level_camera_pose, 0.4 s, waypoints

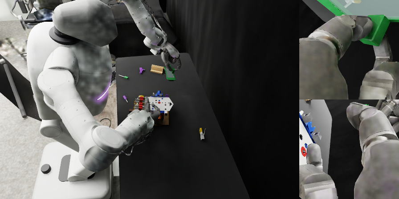R -3 867 796, -26 11 96, -50 -87 -3, 48, tips -51 -67 200, -48 -125 200, -24 -78 97, -5 -82 91, 16 -87 80. L 138 819 1004, 5 88 -48, 96 8 26, 8, tips -40 86 191, -41 103 192, -25 77 99, -5 79 94, 14 83 85. Camera 1058, 0 73 69, 100 0 0
R499717449474511596450413497048t500500500i500500500m500500500r500500500l500500500 L535705501505588452596508526008t500500500i500500500m500500500r500500500l500500500

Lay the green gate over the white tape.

R499716450480508598454411497049t500499500i500501500 L532707495505588452596508526000t500499501i500499500
